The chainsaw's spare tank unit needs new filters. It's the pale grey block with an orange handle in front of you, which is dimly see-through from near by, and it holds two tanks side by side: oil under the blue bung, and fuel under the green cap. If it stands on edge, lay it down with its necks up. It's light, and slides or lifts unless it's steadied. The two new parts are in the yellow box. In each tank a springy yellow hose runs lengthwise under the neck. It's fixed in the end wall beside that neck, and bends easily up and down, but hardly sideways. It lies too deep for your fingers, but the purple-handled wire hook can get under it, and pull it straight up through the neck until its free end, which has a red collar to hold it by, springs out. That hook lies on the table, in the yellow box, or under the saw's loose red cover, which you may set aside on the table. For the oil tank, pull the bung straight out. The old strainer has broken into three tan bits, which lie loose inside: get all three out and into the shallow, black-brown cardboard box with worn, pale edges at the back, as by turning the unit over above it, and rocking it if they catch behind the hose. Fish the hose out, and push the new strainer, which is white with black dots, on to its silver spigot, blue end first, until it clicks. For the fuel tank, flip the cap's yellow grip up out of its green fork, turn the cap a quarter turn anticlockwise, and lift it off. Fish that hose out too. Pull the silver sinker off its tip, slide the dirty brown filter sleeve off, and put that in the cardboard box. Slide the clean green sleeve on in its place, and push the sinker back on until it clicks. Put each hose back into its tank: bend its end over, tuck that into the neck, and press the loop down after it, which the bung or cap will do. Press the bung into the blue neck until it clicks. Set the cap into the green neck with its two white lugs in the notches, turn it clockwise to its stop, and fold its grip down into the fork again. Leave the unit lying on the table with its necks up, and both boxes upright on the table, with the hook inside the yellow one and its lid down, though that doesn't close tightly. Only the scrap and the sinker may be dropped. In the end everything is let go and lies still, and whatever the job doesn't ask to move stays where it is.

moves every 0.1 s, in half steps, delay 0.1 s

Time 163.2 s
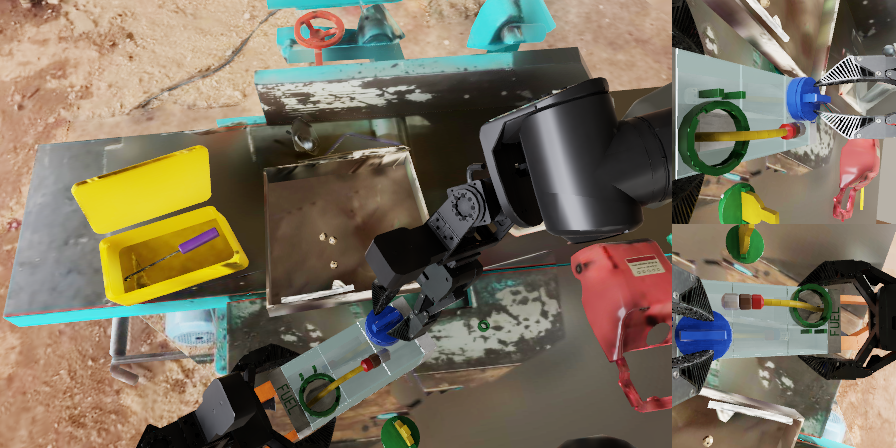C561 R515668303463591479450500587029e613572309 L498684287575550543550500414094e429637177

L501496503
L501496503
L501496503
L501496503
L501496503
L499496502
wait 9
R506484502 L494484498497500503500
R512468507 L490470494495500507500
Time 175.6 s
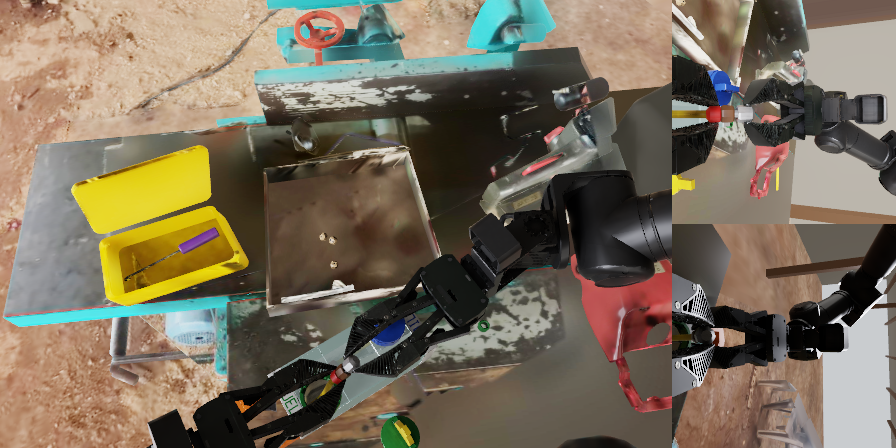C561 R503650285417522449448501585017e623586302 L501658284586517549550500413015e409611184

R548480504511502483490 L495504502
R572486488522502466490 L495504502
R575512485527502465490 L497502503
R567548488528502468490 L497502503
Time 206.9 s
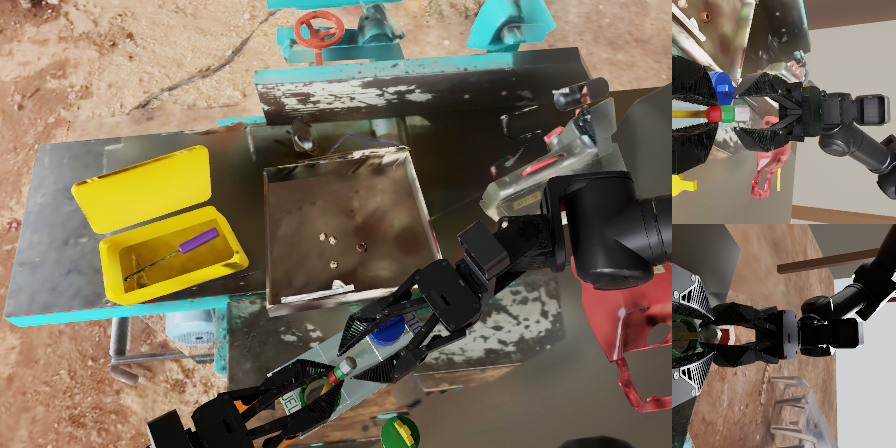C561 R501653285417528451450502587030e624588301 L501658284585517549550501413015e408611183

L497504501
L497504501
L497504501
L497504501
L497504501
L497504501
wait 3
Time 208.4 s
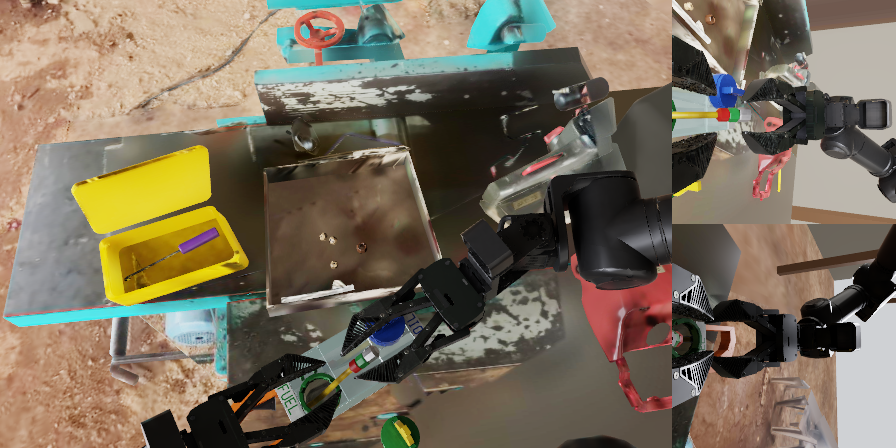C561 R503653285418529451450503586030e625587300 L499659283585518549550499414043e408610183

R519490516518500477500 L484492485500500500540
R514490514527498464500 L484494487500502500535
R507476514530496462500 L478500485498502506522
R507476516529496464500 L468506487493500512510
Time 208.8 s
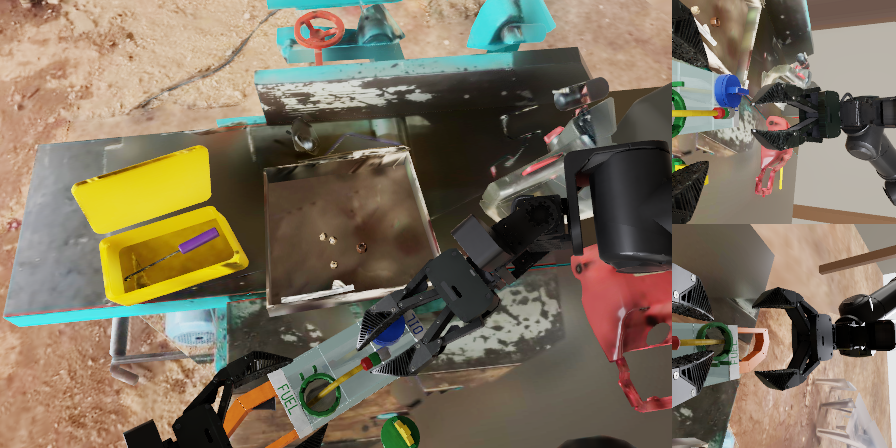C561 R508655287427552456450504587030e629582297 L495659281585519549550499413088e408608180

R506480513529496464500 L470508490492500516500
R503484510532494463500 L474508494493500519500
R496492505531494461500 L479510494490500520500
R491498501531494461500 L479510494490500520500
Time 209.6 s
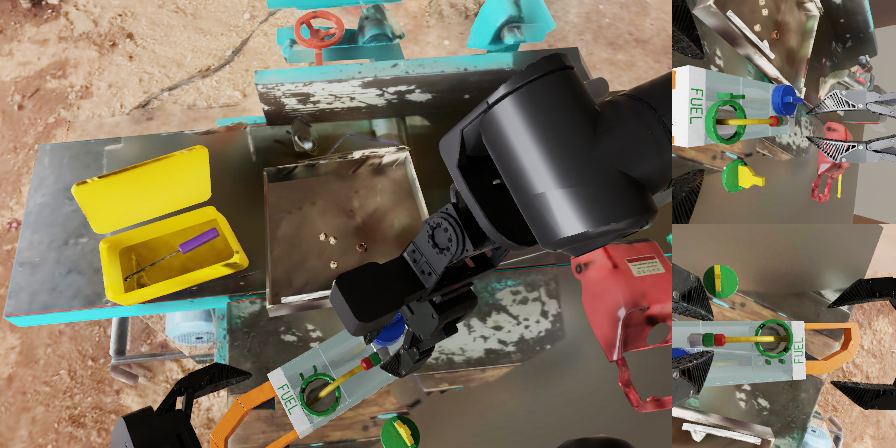C561 R511656289475595484451502587030e598562313 L483667277575548545552499414094e405598175

R485506500522494466500 L483508495492502516500
R485504500518494475500 L487502499495500513500
R491504501511498487500 L496498500500500506500
R493502502 L501494503
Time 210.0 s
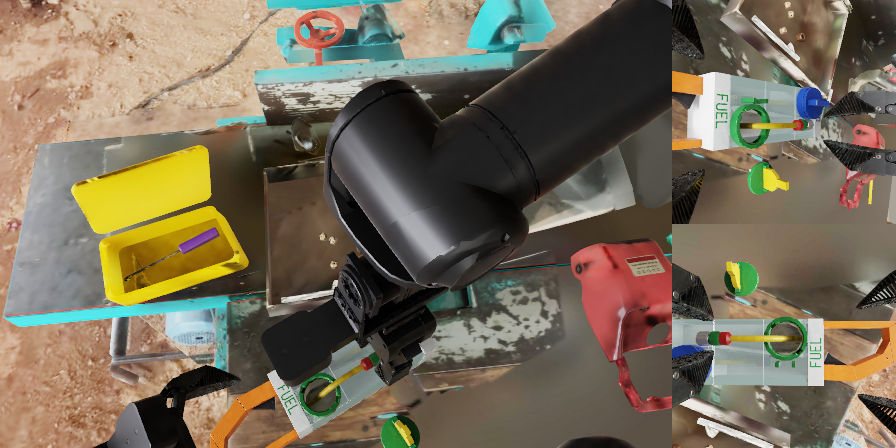C561 R510657289497600497449501586030e572554315 L480669276569559541552499415094e405596176

R497500503 L502496501
hold
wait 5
R497510501 L514512508501502498500
R497518501 L530522516501502496500
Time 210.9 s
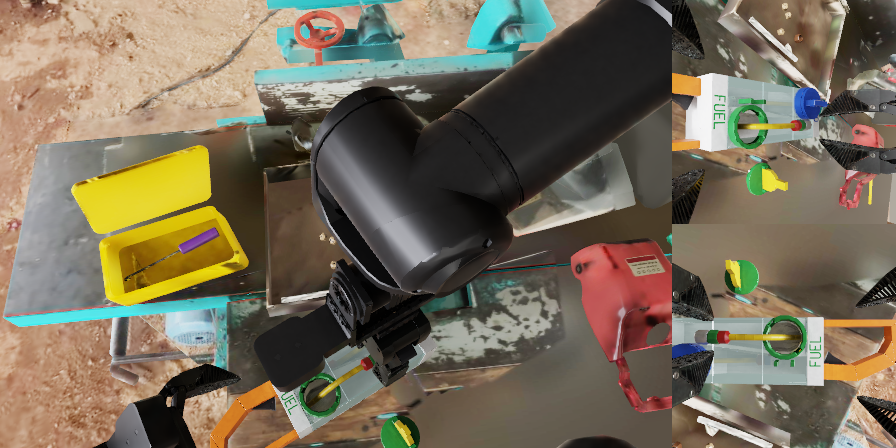C561 R509658290497600498449500586030e569554314 L480669277570558542552500414094e405597177

R501532498 L549540524503502493500
R501540498 L557550529504502491500
R501540496498502499500 L553548523501502492500
R501536496e492512503 L542538519
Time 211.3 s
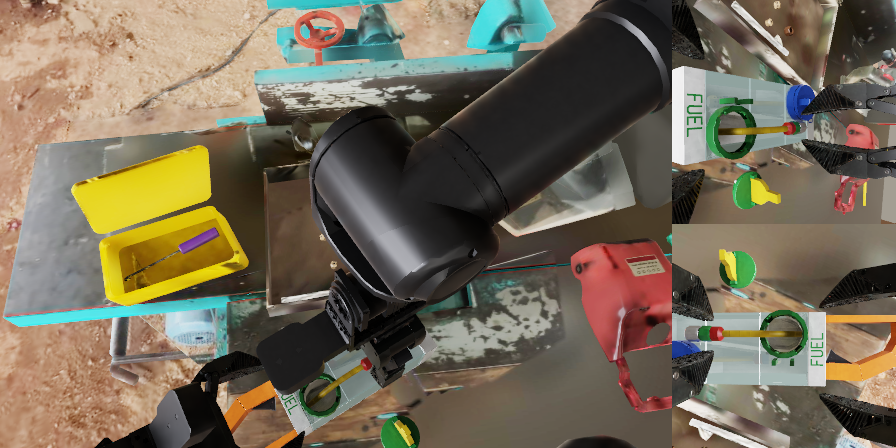C561 R509664290497600499449499586030e568557315 L489676283573554543550501414094e406604184

R501532496e493508502 L536532518500500496500
R502526501 L535530516502500494500
R499520497 L528528511
R500516496 L521524506
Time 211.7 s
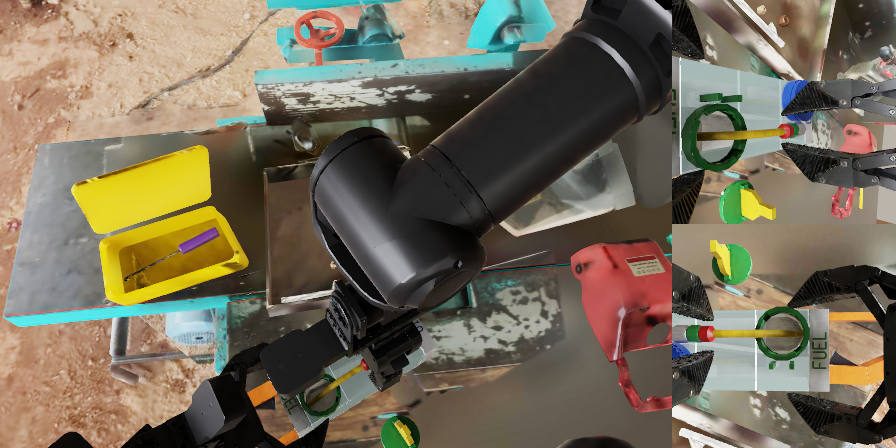C561 R509669290497600499450500586030e566559315 L496681287574551544550501414094e408611190

R500510496 L511512504
R500504500 L504506500e505512498
L501504498e504510495
hold
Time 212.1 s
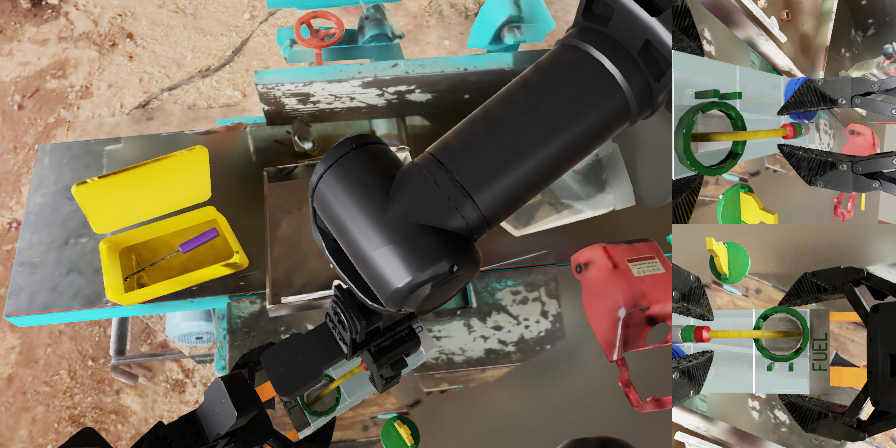C561 R509671290497600499449500586030e566560316 L498683288574551544550501414094e409613192

hold
hold
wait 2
R501500498500500500470 L500502500501500498460
R501500498500500500470 L500502500501500498460
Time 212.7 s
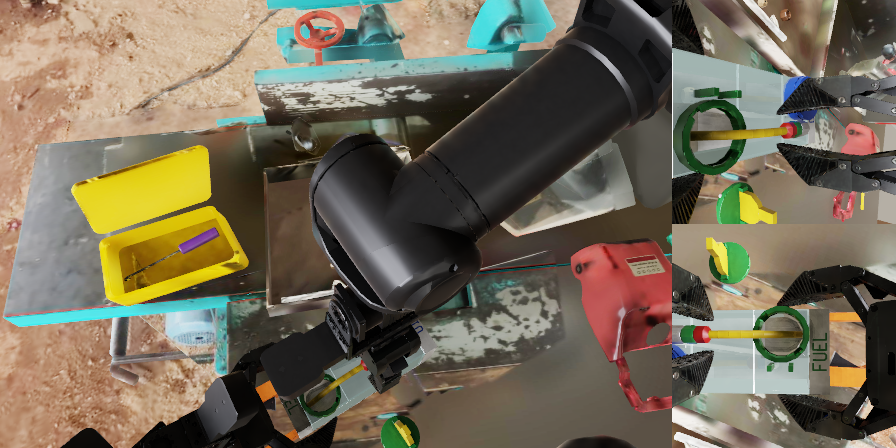C561 R509671290497600498450500586025e566560316 L498683287575550543550500414093e410614191

R501500498500500500479 L498502499498500499460
R498500499500500500485 L501502498498500499460
R499500497500500500485 L501502498498500499460
R501500498500500500485 L501502498500500500460
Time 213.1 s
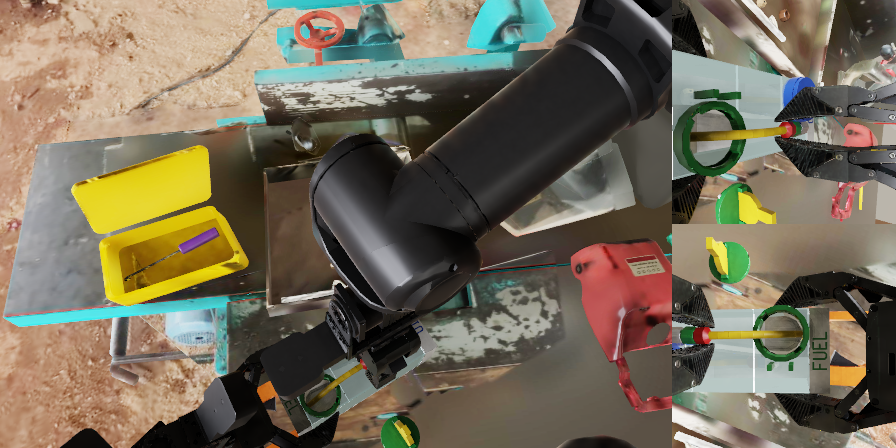C561 R509671290497600498450500586016e566560316 L498683288575550544550500414086e410614191

hold
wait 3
R494494493496500505490
R487486490494500510490
R475474486491500518490
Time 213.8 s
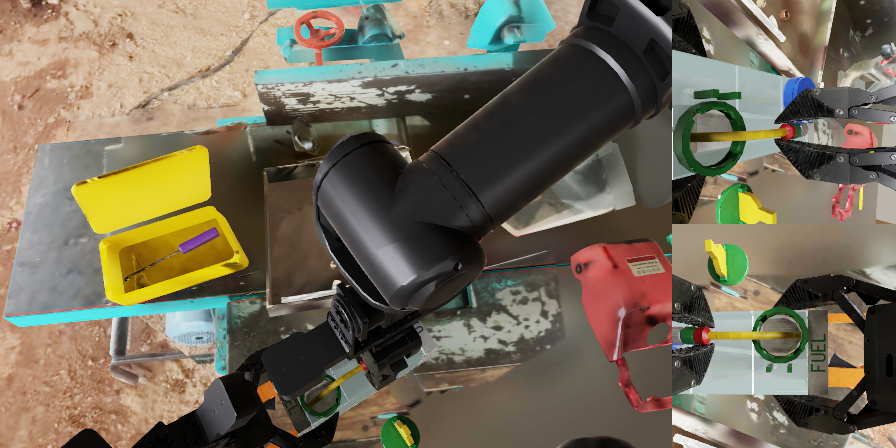C561 R509671289497600497450500586016e567560316 L498683288575550544550500414086e410614191

R468466483487500523490
R464466482484500528490
R466470482483500532490
R469482479476500538490
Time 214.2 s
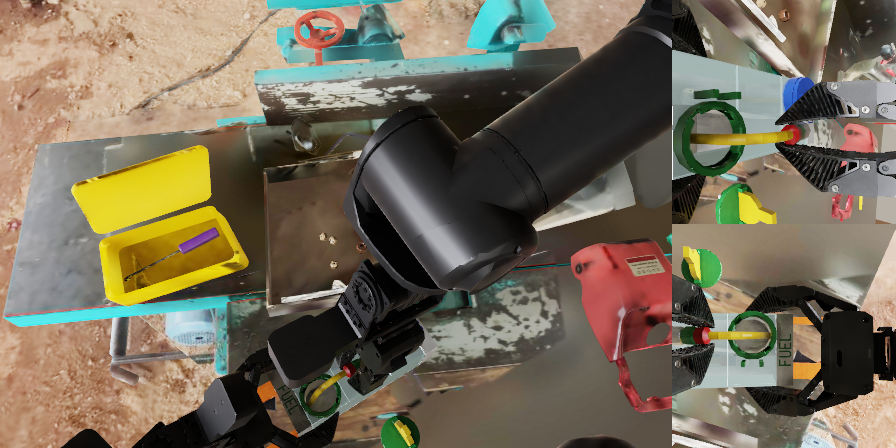C561 R502665285478597487449500586016e580562316 L498683288575550544550500414086e410614191

R471490482474502544490
R477498482472504545490
R481502482470504542490
R485506483470504542490
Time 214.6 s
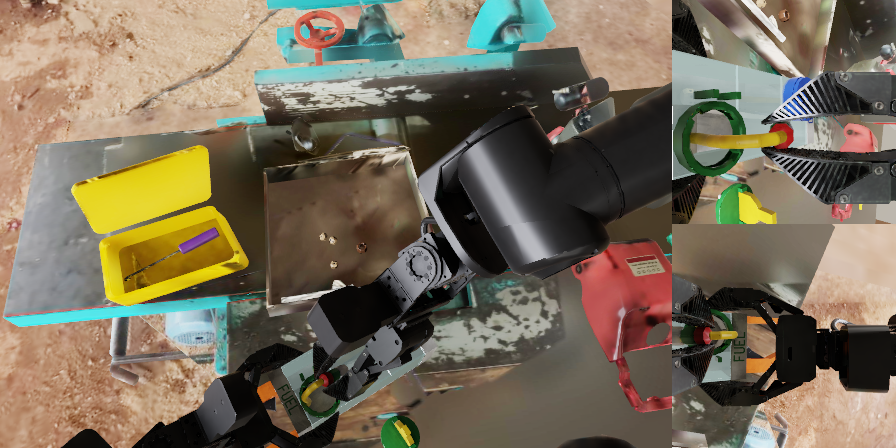C561 R494661281449581471448498586016e601573314 L498683288575550544550500414086e410614191

R488510487470502542490
R493518491472504538490
R495524491473504535490
R503528497480502522490
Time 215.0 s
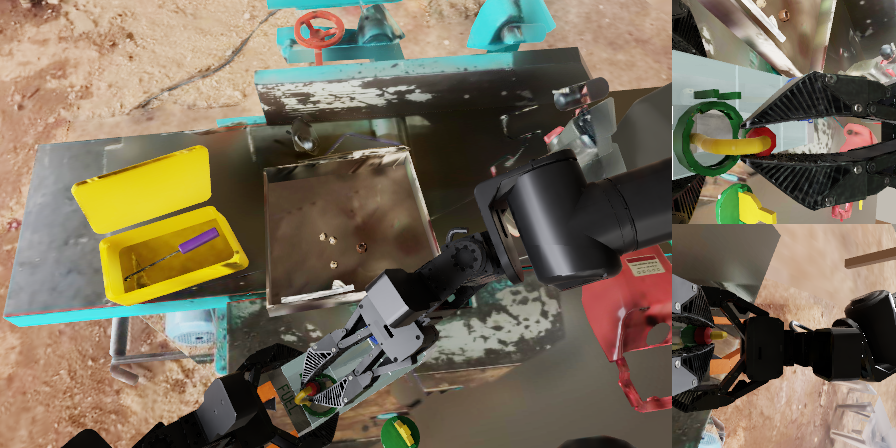C561 R490661278427554458449498586016e614585309 L498683288575550544550500414086e410614191

R511532500489502511490
R510528502
R510526502
R507518503
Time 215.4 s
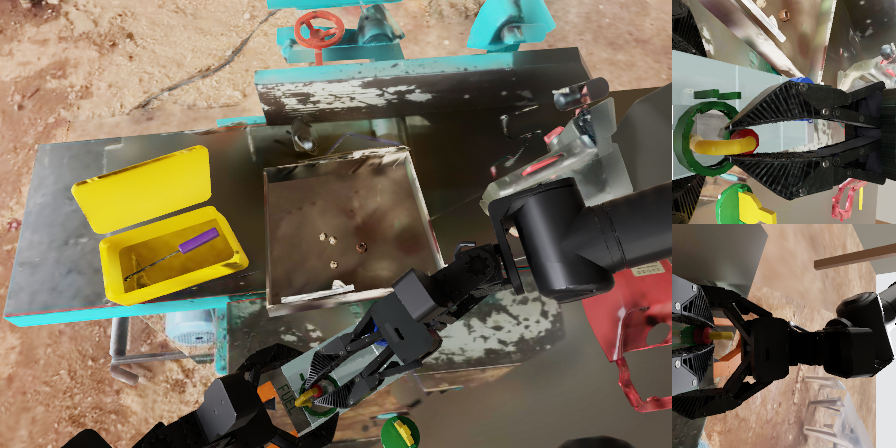C561 R491665279422544455450500587016e615591307 L498683288575550544550500414086e410614191

R506514502501498496490
R504508501
R502504501
R502504501
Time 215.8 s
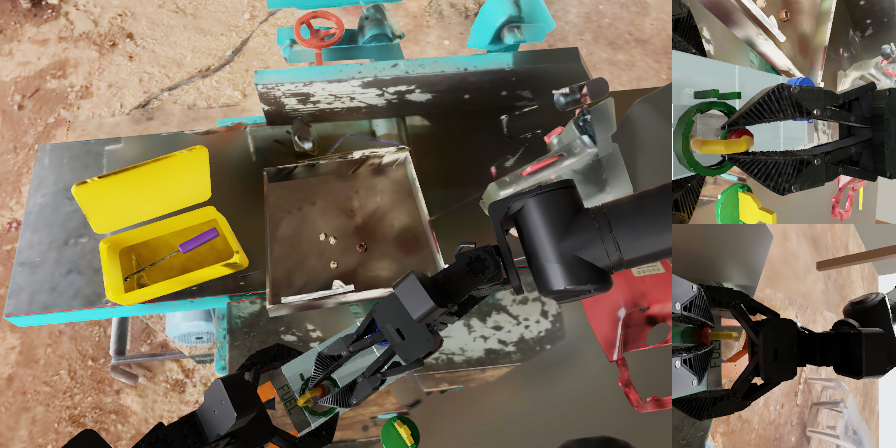C561 R492667279423545455449500586016e615591307 L498683288575550544550500414086e410614191

R502504501
R502504501
R502504501
R502504501
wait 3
R502502501498500499514
R502502501498500499506
hold
R497496503
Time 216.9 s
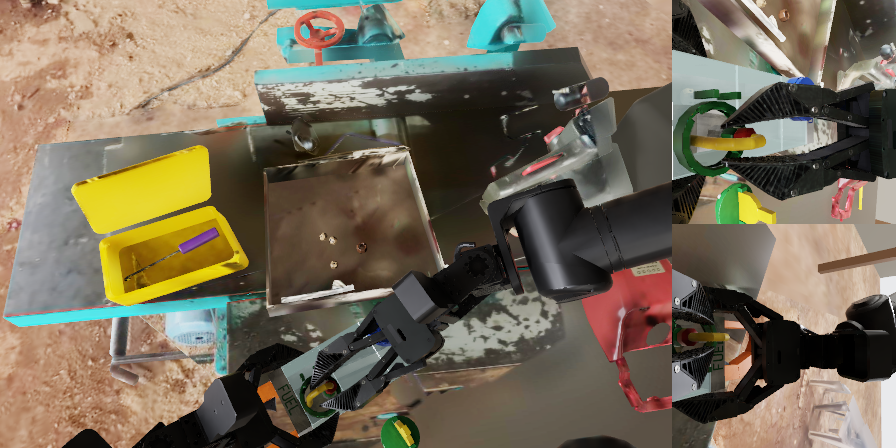C561 R492668279424546454449501586022e615591307 L498683288575550544550500414086e410614191

R497496503
R497498503
R497498503
R497498501
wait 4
R510486508502502501520
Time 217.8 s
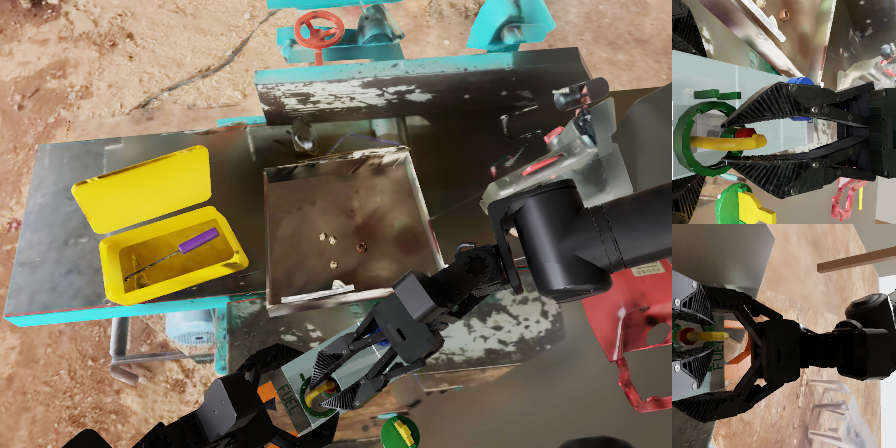C561 R492668279424545454449501586021e615591307 L498683288575550544550500414086e410614191

R520476514502502501520
R547460517504500495515
R568452512506498490506
R589456497518500477500
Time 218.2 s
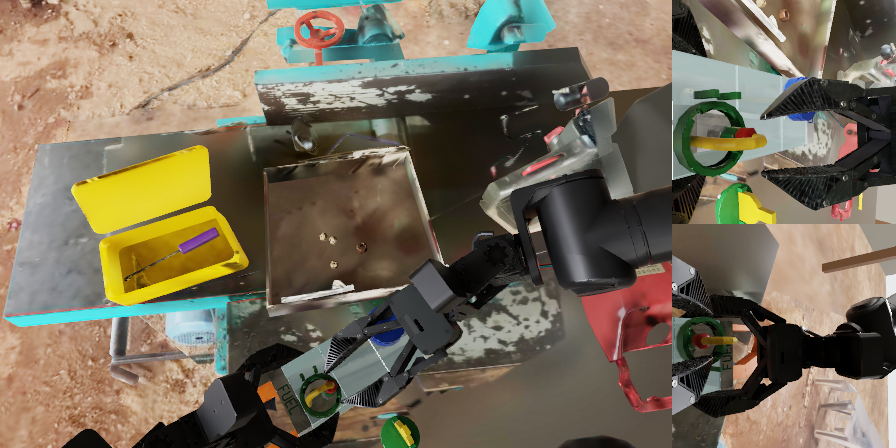C561 R497665281425548455449501586039e620588304 L498683288575550544550500414086e410614191

R606470477526500463500
R585496459529498460500
R564532459531498459500
R540546453524494467500
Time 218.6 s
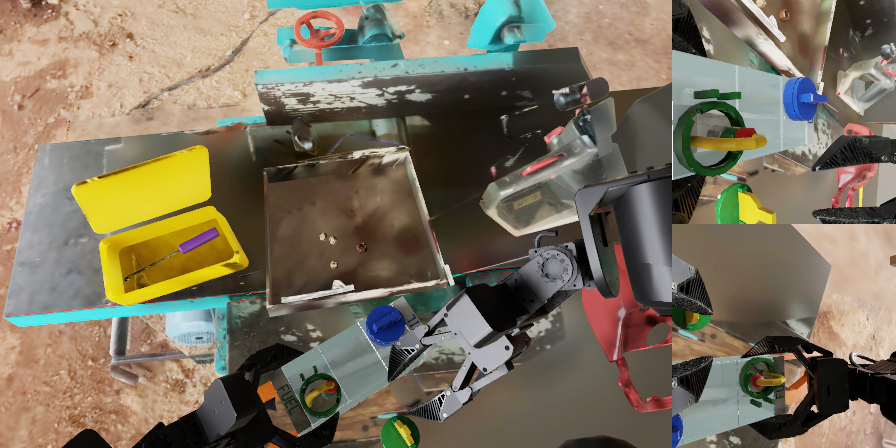C561 R520665277444576467451502587040e633581293 L498683288575550544550500414086e410614191

R520546454517492474500
R507526472508494486500
R499504480501494496500
R498496495
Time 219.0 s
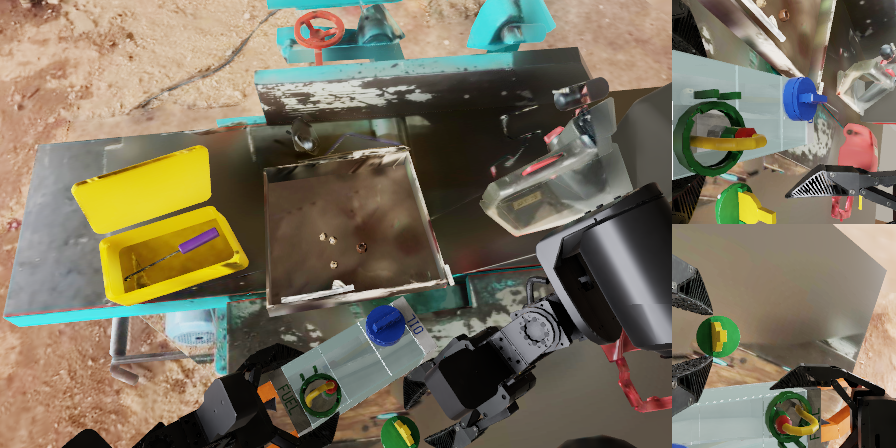C561 R524672271458587475449501586040e625580301 L498683288575550544550500414086e410614191

R498496495
R498496495
R498496495
R498496495
R498496495
R498496495
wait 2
